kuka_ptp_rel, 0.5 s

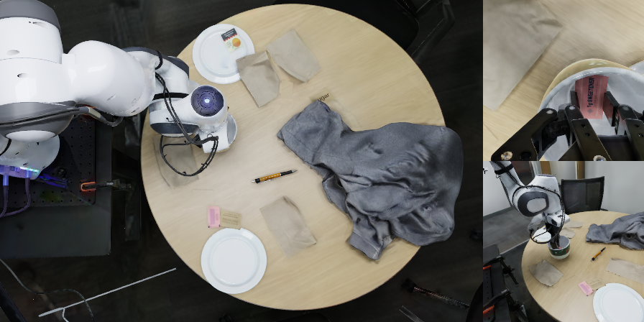R joints 6 30 -2 -136 2 166 38, 476 34 55, -3 -1 -100, 59 81 -3, 33. Camera 552 -211 1381, 0 12 -99, 100 -4 0

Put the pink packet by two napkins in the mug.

PTP_REL {A1 -0.69, A2 0.04, A3 0.55, A4 -0.01, A5 -0.66, A6 0.25, A7 0.48}
GRIP(15.6)
